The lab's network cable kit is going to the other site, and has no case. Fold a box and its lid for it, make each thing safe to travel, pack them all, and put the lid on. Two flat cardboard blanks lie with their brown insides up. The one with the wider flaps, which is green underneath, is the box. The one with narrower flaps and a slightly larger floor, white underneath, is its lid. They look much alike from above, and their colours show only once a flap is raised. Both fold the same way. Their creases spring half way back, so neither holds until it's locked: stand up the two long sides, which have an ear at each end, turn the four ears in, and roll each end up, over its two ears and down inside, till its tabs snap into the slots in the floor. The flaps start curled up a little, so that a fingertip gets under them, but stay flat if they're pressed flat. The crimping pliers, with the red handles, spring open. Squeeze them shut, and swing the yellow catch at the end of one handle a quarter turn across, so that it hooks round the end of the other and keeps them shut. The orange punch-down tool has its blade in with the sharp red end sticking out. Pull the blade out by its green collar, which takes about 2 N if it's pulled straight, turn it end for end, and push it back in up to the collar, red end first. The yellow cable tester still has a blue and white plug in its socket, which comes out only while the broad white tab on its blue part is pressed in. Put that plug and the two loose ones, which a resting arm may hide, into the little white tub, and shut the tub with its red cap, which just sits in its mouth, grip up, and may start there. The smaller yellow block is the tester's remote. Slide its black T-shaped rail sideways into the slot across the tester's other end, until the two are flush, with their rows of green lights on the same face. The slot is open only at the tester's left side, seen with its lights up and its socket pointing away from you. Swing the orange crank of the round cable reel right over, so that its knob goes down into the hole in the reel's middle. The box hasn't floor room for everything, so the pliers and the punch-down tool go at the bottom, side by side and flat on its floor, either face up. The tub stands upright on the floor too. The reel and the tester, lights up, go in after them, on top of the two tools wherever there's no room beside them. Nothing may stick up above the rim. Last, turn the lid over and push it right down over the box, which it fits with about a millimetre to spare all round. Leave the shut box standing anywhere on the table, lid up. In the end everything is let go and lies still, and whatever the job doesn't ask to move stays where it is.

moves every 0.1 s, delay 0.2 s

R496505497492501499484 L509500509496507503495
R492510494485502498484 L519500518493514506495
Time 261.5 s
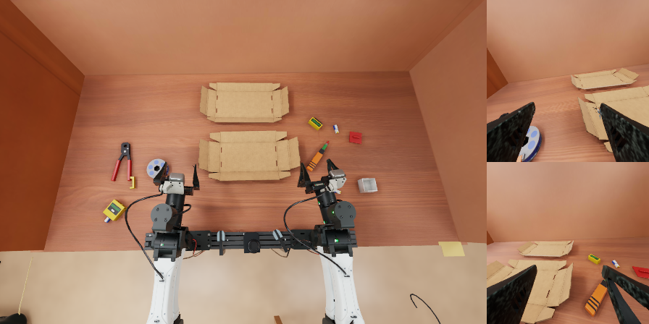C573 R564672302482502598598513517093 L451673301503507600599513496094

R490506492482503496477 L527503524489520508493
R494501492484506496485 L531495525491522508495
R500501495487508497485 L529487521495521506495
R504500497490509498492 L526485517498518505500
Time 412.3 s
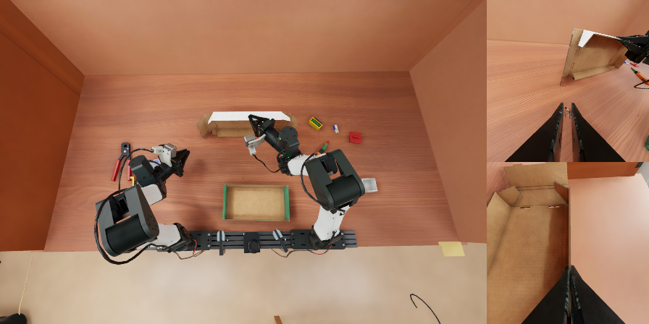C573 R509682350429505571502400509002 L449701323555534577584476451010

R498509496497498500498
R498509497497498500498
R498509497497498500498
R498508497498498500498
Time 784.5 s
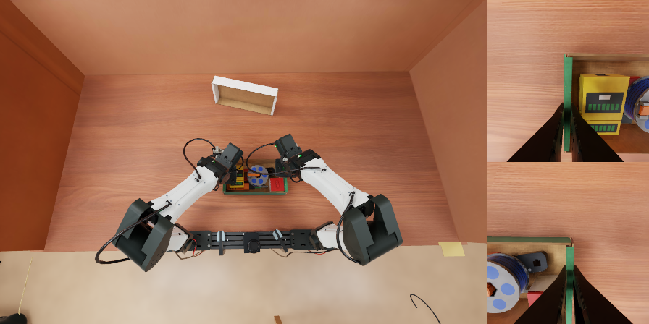C573 R545708306501598521600500498008 L485709300500598519600499502009

R498497537 L503490540503501498492
R498497544500499502492 L502490546503501498492
R498497544 L501491545502501498492
R497497542 L500491542
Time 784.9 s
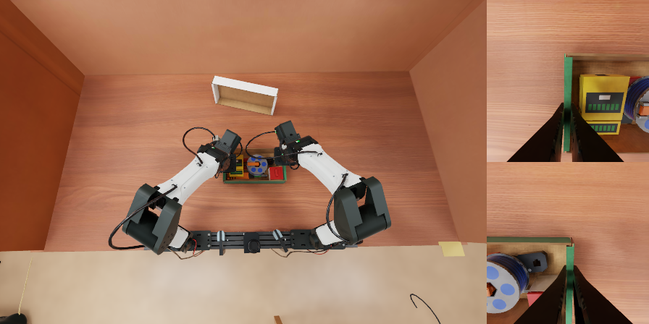C573 R545708318501598522600500499008 L484709311500598520600499503009

R497498540500499503492 L500491542502501498492
R498498538 L500490539503501498492
R499498535 L501490536503501498492
R499498524 L501490526502501498492
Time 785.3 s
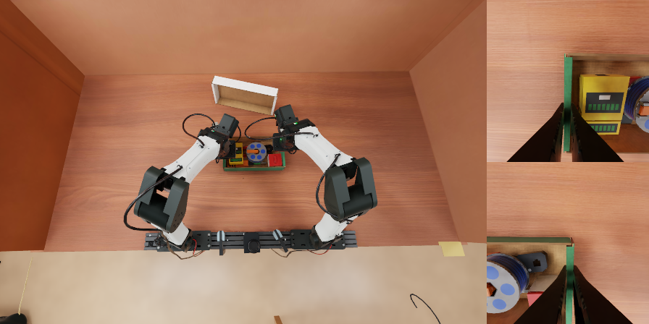C573 R544708333500598521600500501008 L483710325500598519600499504009

R500498520 L502490523502501498492
R500498518500500502492 L502490522503501498492
R500498518 L502491520503501498492
R500499516 L501491519503501498492
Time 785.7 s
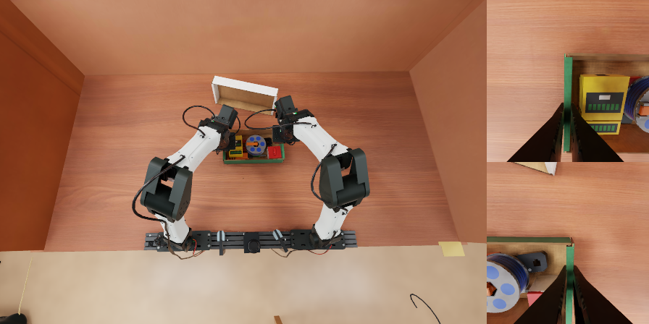C573 R544708340500598521600500502008 L483709331500598519600499505009

R500499514 L501491518503501498492
R500499512 L501492515502502498492
R500499508 L502491511502502498492
R500499505 L502491509502502498492
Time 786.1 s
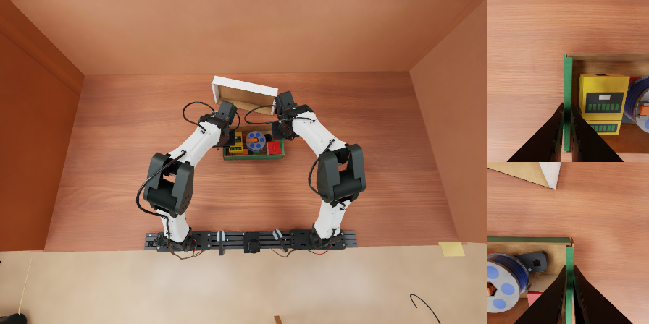C573 R543708344500598521600500502008 L483710334500598520600499505009

R501498504501500502514 L502491508503501498514
R501498504501500501511 L502491508503501498511
R500498504500500501508 L502491507502501498508
R499498504 L502491507502501498500
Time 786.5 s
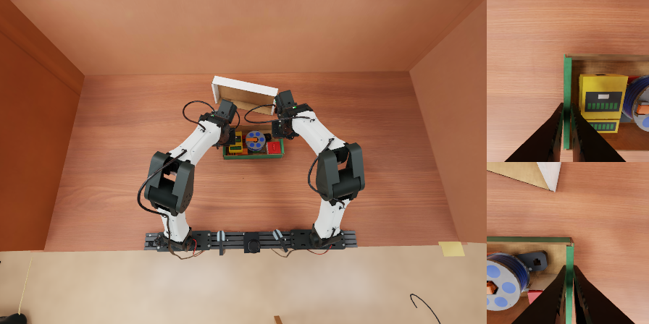C573 R544709344499598521600500502015 L483710335500598519600499505015

R499500503 L501492506
R500502500 L501494504
R500503499 L500496502
R499503498500500500500 L500499500500500500500
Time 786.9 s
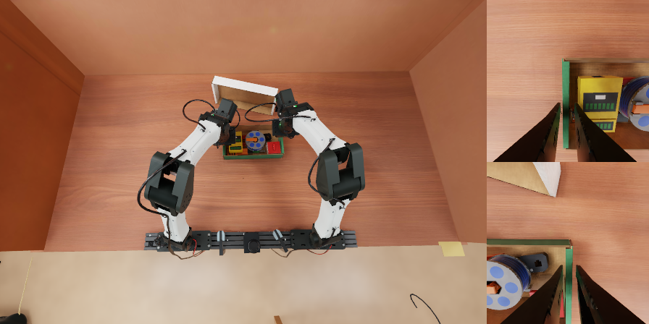C573 R544708345499597522600501502019 L483709336500598521600499504020

R499502497 L499501498
R499502495 L498503496500499501500
R499502495 L498503495
R498502495 L498503495
R498502495 L499502497
